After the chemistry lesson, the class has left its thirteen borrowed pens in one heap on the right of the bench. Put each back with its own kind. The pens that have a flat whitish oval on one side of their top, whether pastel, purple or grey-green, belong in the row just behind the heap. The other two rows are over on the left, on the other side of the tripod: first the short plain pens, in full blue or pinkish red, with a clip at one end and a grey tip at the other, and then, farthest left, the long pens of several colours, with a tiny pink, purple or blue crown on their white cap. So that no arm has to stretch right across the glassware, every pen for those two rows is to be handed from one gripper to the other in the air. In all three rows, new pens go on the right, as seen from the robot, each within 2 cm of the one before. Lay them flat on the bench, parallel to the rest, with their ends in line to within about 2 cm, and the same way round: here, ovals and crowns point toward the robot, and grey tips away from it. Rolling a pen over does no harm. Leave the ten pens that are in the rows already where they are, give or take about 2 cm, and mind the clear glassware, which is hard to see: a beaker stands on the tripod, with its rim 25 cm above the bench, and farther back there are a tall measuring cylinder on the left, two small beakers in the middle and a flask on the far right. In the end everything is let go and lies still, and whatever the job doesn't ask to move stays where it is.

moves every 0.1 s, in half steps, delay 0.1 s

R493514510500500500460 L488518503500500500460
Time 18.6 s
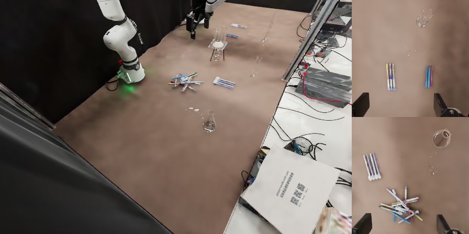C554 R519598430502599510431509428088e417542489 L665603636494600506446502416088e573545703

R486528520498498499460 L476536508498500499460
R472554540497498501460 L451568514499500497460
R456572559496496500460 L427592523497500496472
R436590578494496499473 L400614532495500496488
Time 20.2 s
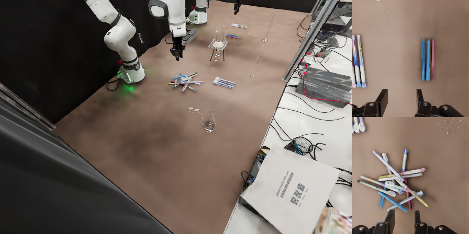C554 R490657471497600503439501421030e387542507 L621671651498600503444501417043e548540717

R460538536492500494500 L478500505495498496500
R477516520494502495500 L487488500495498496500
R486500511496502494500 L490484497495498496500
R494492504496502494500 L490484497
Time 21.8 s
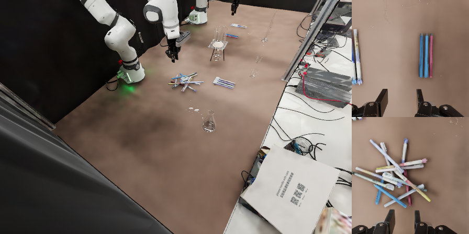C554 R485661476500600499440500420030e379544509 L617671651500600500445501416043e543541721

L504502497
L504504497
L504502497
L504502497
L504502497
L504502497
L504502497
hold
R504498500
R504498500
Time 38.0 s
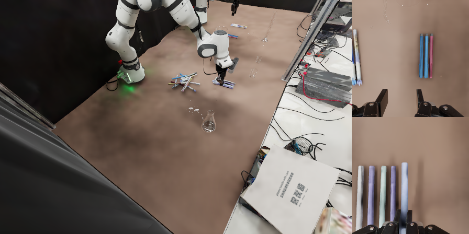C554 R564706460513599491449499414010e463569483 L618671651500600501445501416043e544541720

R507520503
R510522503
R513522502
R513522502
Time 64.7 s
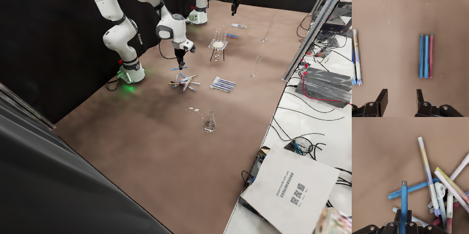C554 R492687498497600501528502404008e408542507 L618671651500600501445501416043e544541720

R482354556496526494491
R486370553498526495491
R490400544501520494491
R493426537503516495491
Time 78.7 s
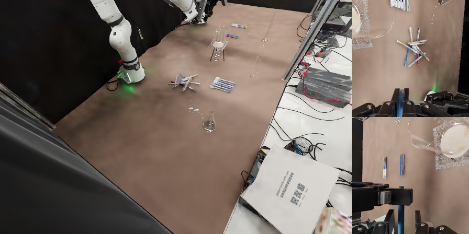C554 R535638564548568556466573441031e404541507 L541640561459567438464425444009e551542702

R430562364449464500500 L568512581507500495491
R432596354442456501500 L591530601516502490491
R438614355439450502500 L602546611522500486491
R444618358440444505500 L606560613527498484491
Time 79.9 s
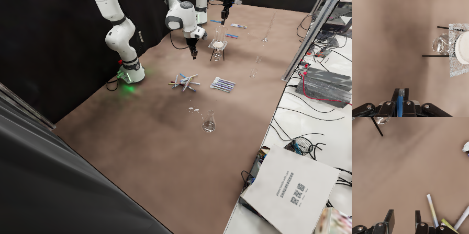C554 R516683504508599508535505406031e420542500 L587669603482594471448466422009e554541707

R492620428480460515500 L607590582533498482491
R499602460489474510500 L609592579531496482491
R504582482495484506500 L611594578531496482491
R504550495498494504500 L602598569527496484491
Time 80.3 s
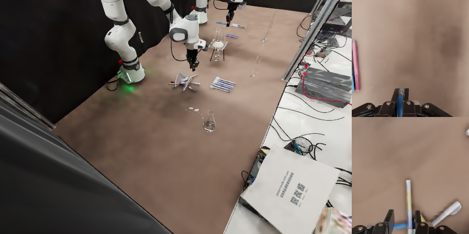C554 R514699495500600500550500413031e433546495 L603681617492599488446486417009e560542703

R506524501 L593604560525498485491
R504506500 L570606538516498490491
L551610518510498494491
L531594499505498498491
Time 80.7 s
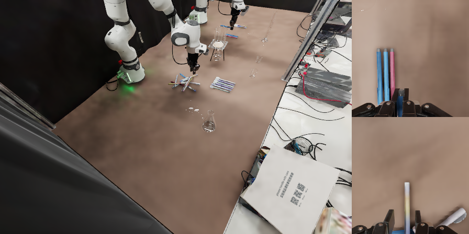C554 R515702495500600501551501414031e438548493 L614696628499600500446499416009e569546696

L520580490
L516550485
L514528485
L514510485
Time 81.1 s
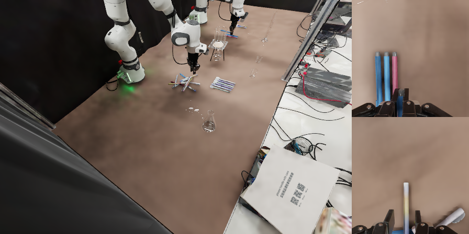C554 R515702494500600500551500414031e438548493 L615705628498600501446500416009e575549689

L515504487
L514502489
L511504492
L508504493
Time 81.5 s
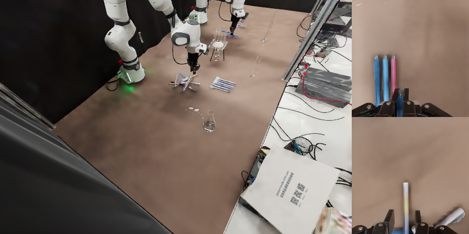C554 R515702494500600500551500414031e438548493 L616705627499600501446500416009e576550688

L505506494
L501506494
L500506496
L499504497
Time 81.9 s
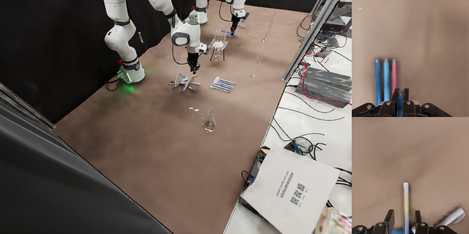C554 R515702494500600500551500414031e438548492 L617705627499600501447500416009e576550688

hold
hold
hold
hold
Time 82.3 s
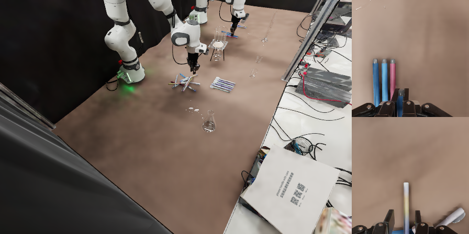C554 R515702494500600500551500414031e438548492 L617706626499600501446500416009e576550687

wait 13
R500510500
R502522501
R502534501
R504544502
R504550500 L513498491
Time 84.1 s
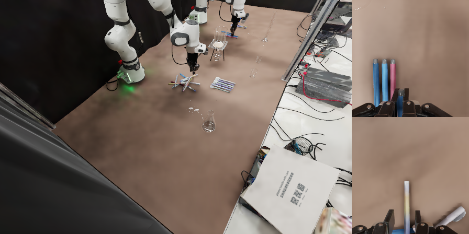C554 R514703494500600499551499414031e438549492 L617706626499600501446500416009e576550687

R506554501 L528500483
R509552500 L538502476
R510548503 L542508473
R512542503 L535516479
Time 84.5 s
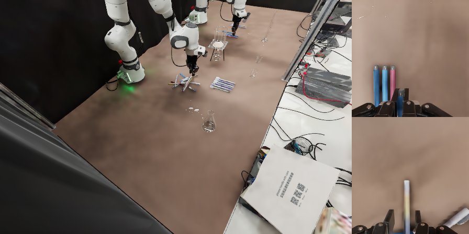C554 R514707494500600499551499414031e441550491 L620704624501600499447500415009e577551687

R513536504 L527524484
R514532502 L518532491504504502491
R514530502 L513538495504504502491
R515528501 L508536497
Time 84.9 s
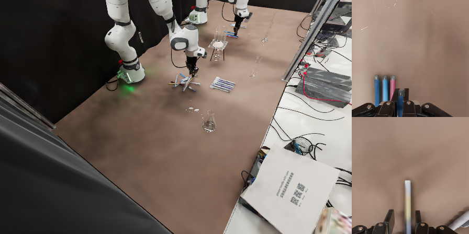C554 R513709494500600499551499414031e442551491 L623704622501600500447500415009e578552686

R515528501 L509534495
R515526501 L508532493
R517526501 L508530493
R517526501 L508528493
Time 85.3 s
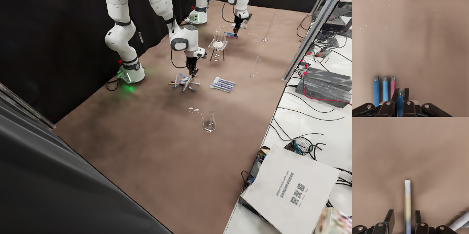C554 R513709494500600500551499414031e443552490 L623706622501600500447501415009e579553685

R517524501 L508526493
R514522502 L508524493
R513518502 L508522493
R509510500500500500468 L507522495501502503514
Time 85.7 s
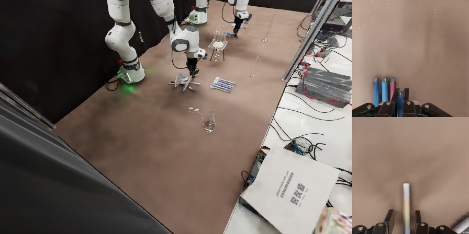C554 R515712495500600500551500414031e446553490 L623707622501600500447501415009e580553684

R504502500500500500468 L507520495501502503508
R500496500500500500469 L504516495501502503508
R498494499500500500484 L504508497
R496494500500500500491
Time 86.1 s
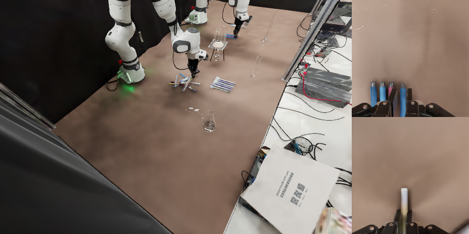C554 R516713495500600500551500414009e448554490 L624710622500600501446501416017e581555682

R496494500500500500491 L500496500
R496494500500500500491 L497494501
R496494500 L495494502
R496494500 L493494501
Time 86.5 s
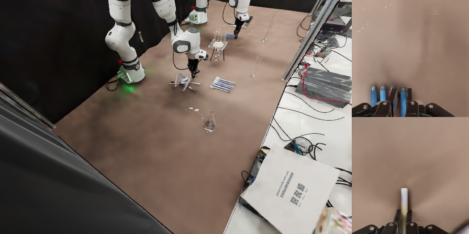C554 R516713495500600500551500414009e448554490 L625710621500600501446501416017e582555682

R496494500 L493494501
R496494500 L495494502
R496478500 L495478502
R496464500 L496462503
R494438499 L496432505
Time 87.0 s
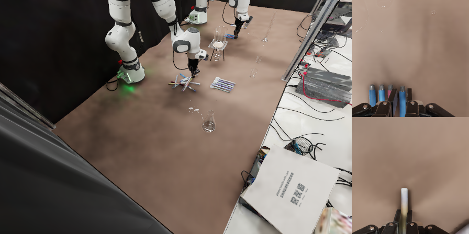C554 R516712495500600500551500414009e446553490 L624710621500600501446500416017e581554683

R489418499 L492404507
R480390506500516500491 L466382524
R469370509500530500491 L441372540
R451360523500556500491 L414394559500500500527
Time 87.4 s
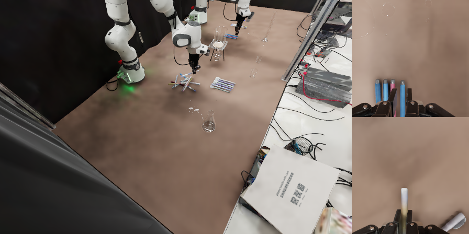C554 R517699495500600500545500411009e436548494 L623697620500600501446500416017e575550690

R438358532499580502491 L399420572500500500527
R430362540500594500491 L407450569500498500526
R427368545500602500491 L423470559500498500514
R432382545501596498491 L448482539
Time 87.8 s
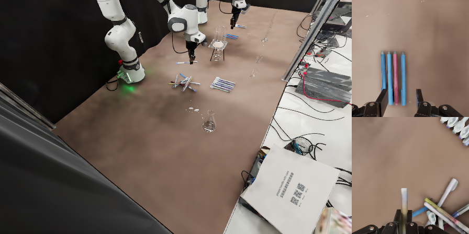C554 R510679500499600499503499400009e416542502 L612688628500600501445500417044e564543700

R440394542501588498491 L467488522
R453420533501568498491 L480492510
R463440527503552499491 L485494504
R477466520505530498491 L486494502
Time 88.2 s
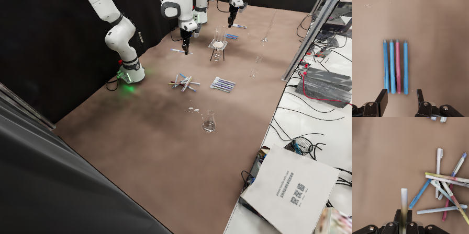C554 R504665504499600497464497407009e399541509 L609687631500600501444501417044e561542704

R487486514504516500491 L488494503
R492496512504508500491 L492494503
R494500513506504501491 L497494505
R497500512506502501491 L500496504
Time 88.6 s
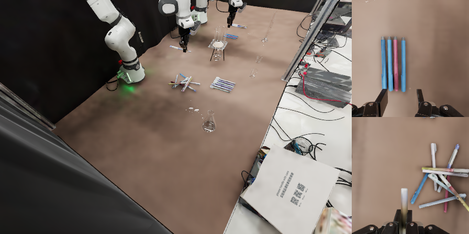C554 R502663504500600497458497409009e395541510 L608686630500600500445500416044e560542704

R497498512 L503498504
R497498510
R498498508
R500498504
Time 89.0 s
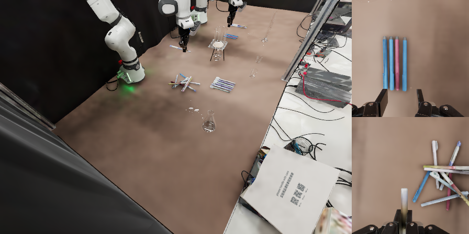C554 R502663506499600499457499410009e395541510 L608686631500600500446500416044e560542705

hold
hold
hold
hold
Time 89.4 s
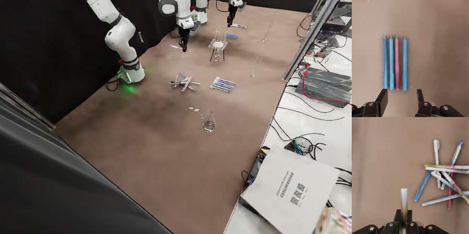C554 R502663506499600500457500410009e394541510 L608686631500600500446500416044e560542705

R511492514509502495491 L486490487496500503500
R523490531518504491491 L474478476493500505500
R545482559535508483491 L448454455484502510500
R565476578547510476491 L429432440478504514500
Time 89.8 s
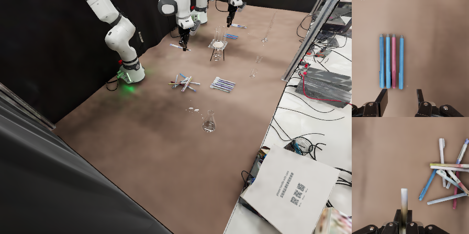C554 R504662511502600509456509411009e394541509 L604685629497600497448496415044e558541707

R584470598557512469491 L409410426473504516500
R595470607560516467491 L399396419467504518500
R603474614558518466491 L392390415465504517500
R605484614553518468491 L392390415465506519500
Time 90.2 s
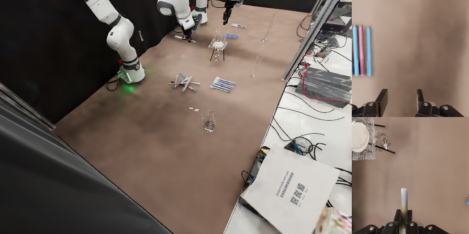C554 R515653529522589540456546423009e394541506 L589672616487597482449478417044e552541713

R608490614541520466491 L394394416465506519500
R615494612532522466491 L396398417465504519500
R611488606520520472491 L399400414465504519500
R607484600513518477491 L400400412466504519500
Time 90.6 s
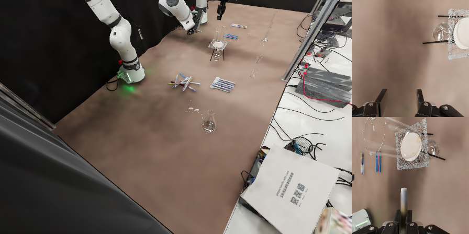C554 R528647548544571556462571440009e400540503 L571657603476590465453457423044e548541722

R598478587506514487491 L401398410465504517500
R588474575503510493491 L402398409465502517500
R572482552500508500491 L404400405465500517500
R560490537498508504491 L404402403464500516500
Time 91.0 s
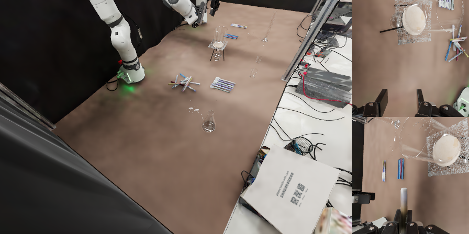C554 R537639561551564558467576444009e406541505 L554641590464579450459439433044e547541726

R545506517497508505491 L412424402467500513500
R533520505497508507491 L417448400471500510500
R526528497497508507491 L438496406482498505500
R522532495497506507491 L458540407492498498500
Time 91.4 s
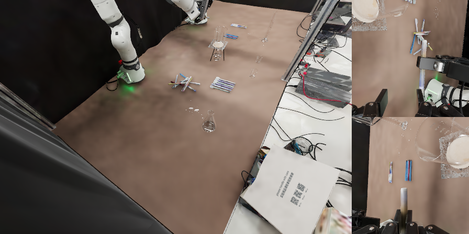C554 R540635564552563558467577445009e408541505 L537628580457566438465425444044e548541724

R522532495495506506491 L480566413
R522532495495506506491 L491574418501498494500
R521530497497506507491 L496566425501498494500
R515524501497504505491 L499556433501498494500
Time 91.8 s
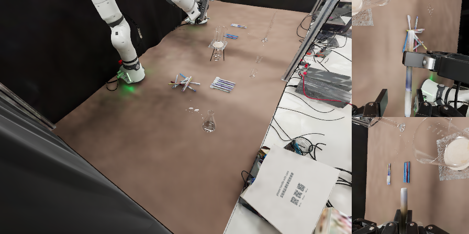C554 R542638563552565556465576445009e411541506 L532635572456565438465424445044e549541715

R511514501 L503540448499496493500
R504506500 L508528460498496495500
L512520470498496495500
R495494497 L514516476499498493500
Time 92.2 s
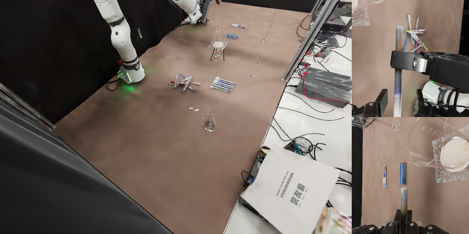C554 R544640563551566555463575445009e414541506 L531638568456565438466424444044e549541709

R494494499 L515516478499498493500
R492494498 L515516478499498493500
R492494498 L512516479
R493494497 L510514485
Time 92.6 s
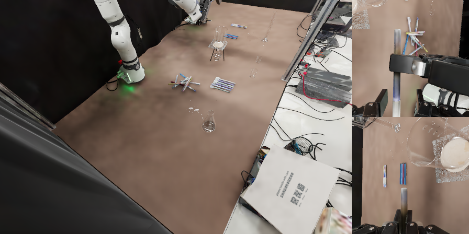C554 R544640564552566555463575445009e414541506 L532639567458566438464425445044e549541707

R493494497 L505510489
R493494497 L505504494
R493494497 L504498500
R493498497 L503494504
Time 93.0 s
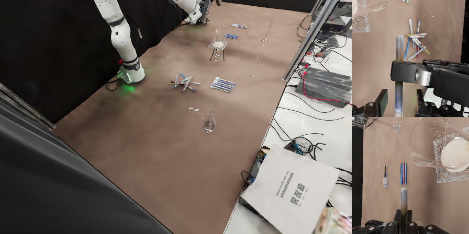C554 R544639564552566555463575445009e414541506 L533641565459567438464425444044e550541704

R493500497 L502494505
R493504497 L499496506
R495504497 L499496506
R496502498 L497496505
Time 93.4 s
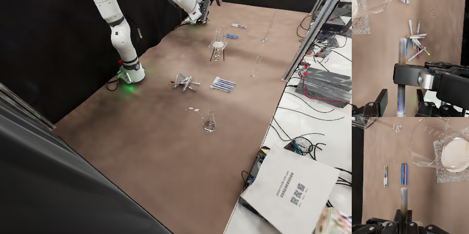C554 R543639563552566555463575445009e413541506 L533641565459567438464425444044e550541704

L499496506
L499496506
L499496506
L499496506
L499496506
L499496506
L499498506
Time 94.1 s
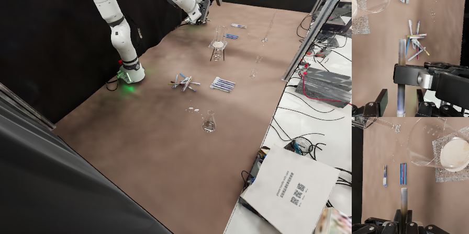C554 R543639563552566555463575445009e413541506 L533640565459566437464425444044e549541705

L499500506
L499502506
L499502506
hold
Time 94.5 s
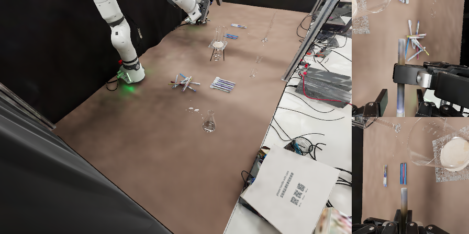C554 R543639563552566555463575445009e413541506 L533640565459566437464425444044e549541705

hold
L500500500500500500460
L501500498500500500460
L501500498500500500460
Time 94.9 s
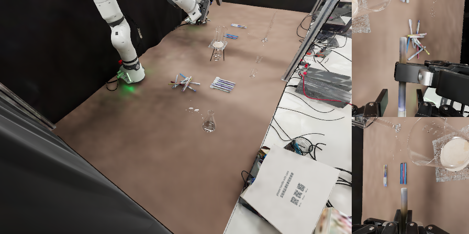C554 R543639563552566555463575445009e413541506 L533640566459566438464425444027e549541705

L501500498500500500472
L501500498500500500488
L501500498500500500489
L501500498500500500489
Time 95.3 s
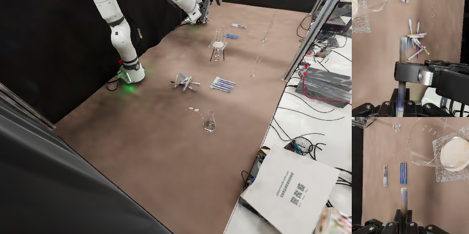C554 R543639563552566555463575445009e413541506 L533640566459566438464425444011e549541706

L501500498500500500489
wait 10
R502500501500500500523
R502500501500500500522
R502500501500500500522
R502500501500500500513
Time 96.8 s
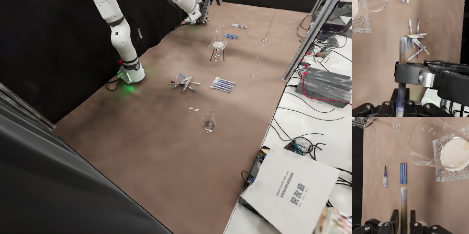C554 R543639563552566555463575445030e413541506 L533640566459566437464425444011e549541706

hold
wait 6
R490488489
R478474476
R458476444487490498500 L510498516
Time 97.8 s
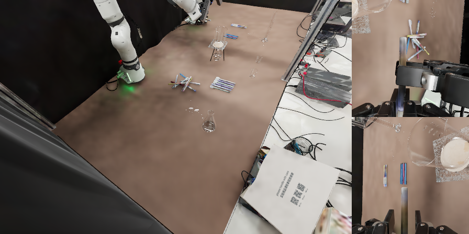C554 R543638563552566555463575445031e411541506 L533640566459566437464425444011e549541706

R435486413476480495500 L521498535
R422530385455462492500 L548504567504500497490
R417570367441448489500 L573510597509500495490
R420600362432434490500 L600526625515500492490
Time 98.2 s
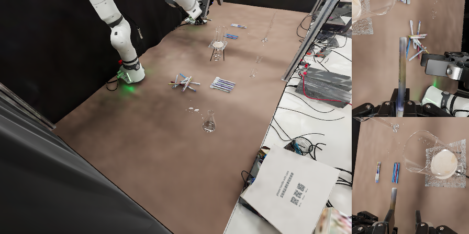C554 R537639549546574549475564427031e405540504 L537641569459567438463426444011e550541709

R426614363429426491500 L614538641520498490490
R433616366432420494500 L619550646523496489490
R439614369436416496500 L616556646524496487490
R442616370440412500500 L613558643524496487490
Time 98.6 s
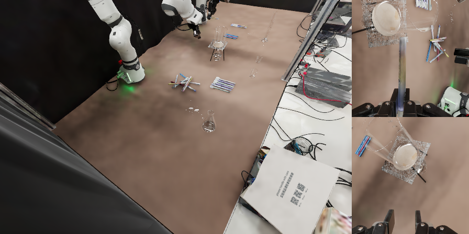C554 R527656527533588534509532406031e404540503 L555648586464575445458434437011e549540718

R448620373442410505500 L612558638527496486490
R450624372447408510500 L611556635527496486490
R454624374451406514500 L611556633527494486490
R457626377457404520500 L611556630524494487490
